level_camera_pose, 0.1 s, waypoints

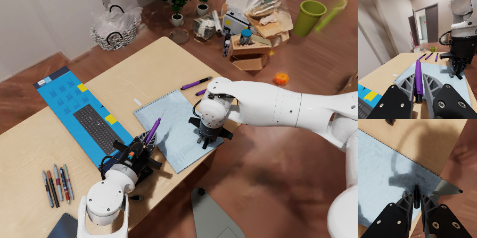R 101 742 360, 0 100 0, 90 0 -43, 13. L -84 632 336, 36 27 89, 90 18 -41, 14. Camera 763, 0 85 53, 100 0 0
R525685340500600500590500457013 L479658334536527589590518459014

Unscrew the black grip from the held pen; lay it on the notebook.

R525686340499600501590502457021 L479658334536527589589517459000
